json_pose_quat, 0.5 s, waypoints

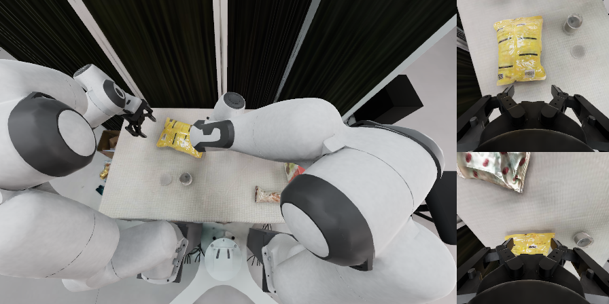R 453 114 103, 4 31 -95, -99 15 1, 85. L 476 407 106, -8 -30 -95, -97 23 1, 85. Camera 96 4 849, 37 2 -93, 9 -100 1
{"right": {"position": [0.453, 0.114, 0.103], "rotation": [0.119, -0.643, 0.749, 0.107], "gripper": 0.085}, "left": {"position": [0.476, 0.407, 0.106], "rotation": [0.124, 0.612, -0.775, 0.092], "gripper": 0.085}}

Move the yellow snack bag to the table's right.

{"right": {"position": [0.462, 0.118, 0.096], "rotation": [0.116, -0.643, 0.751, 0.102]}, "left": {"position": [0.507, 0.412, 0.097], "rotation": [0.122, 0.642, -0.751, 0.099]}}
